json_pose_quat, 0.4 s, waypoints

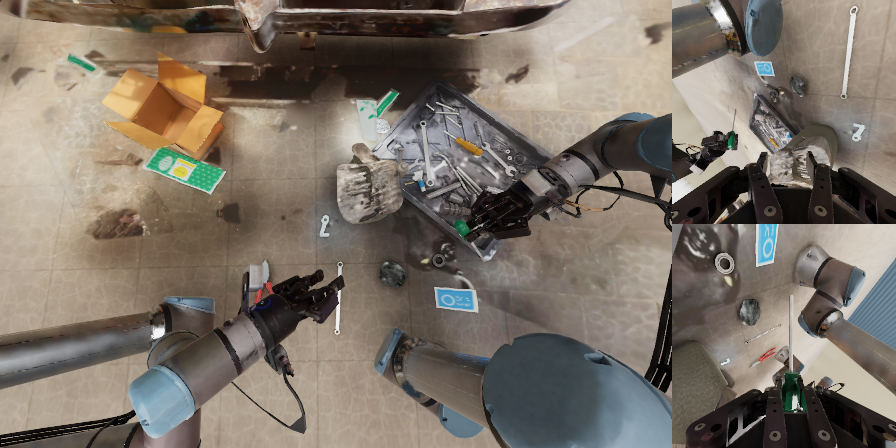R 387 -313 293, -54 74 -40, -72 -17 68, 22. L 276 -19 309, 48 -64 -60, 17 74 -65, 54. Camera 309 -42 814, 16 3 -99, 5 -100 -2
{"right": {"position": [0.387, -0.313, 0.293], "rotation": [0.030, -0.531, 0.645, 0.548], "gripper": 0.022}, "left": {"position": [0.276, -0.019, 0.309], "rotation": [0.264, -0.012, 0.895, -0.360], "gripper": 0.054}}

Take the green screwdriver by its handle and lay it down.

{"right": {"position": [0.320, -0.211, 0.384], "rotation": [0.029, -0.391, 0.561, 0.729], "gripper": 0.000}, "left": {"position": [0.299, -0.107, 0.409], "rotation": [0.349, 0.006, 0.808, -0.474], "gripper": 0.055}}
